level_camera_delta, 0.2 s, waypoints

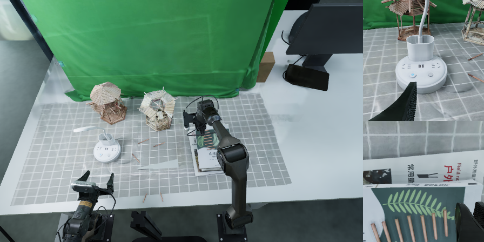R 110 937 552, -3 99 12, -9 -12 99, 10. L -332 885 281, 8 28 96, 100 1 -9, 100. Camera 1025, 2 84 54, 100 -2 0

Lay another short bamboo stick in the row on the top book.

R431489444496529506499 L500500500
